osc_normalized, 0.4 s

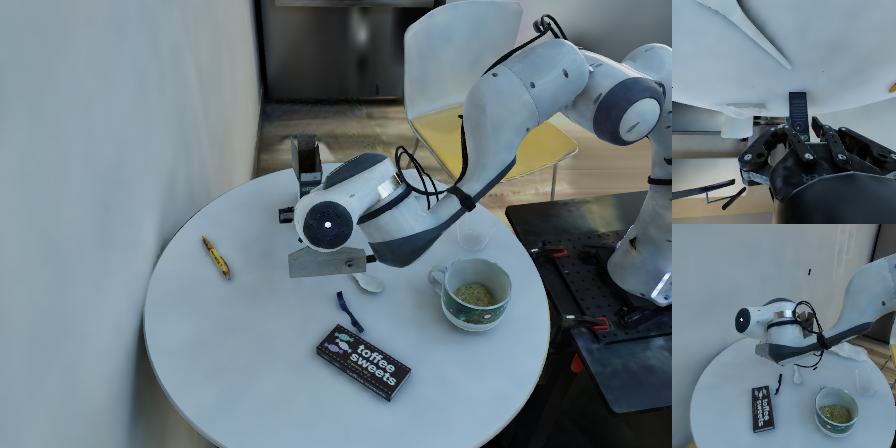R 717 -100 92, -6 -77 -64, 100 -8 0, 42. Camera 847 787 922, -14 -71 -69, -98 18 1

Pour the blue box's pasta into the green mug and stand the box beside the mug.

[0.003, -0.067, -0.036, 0.013, -0.002, 0.011, -0.93]
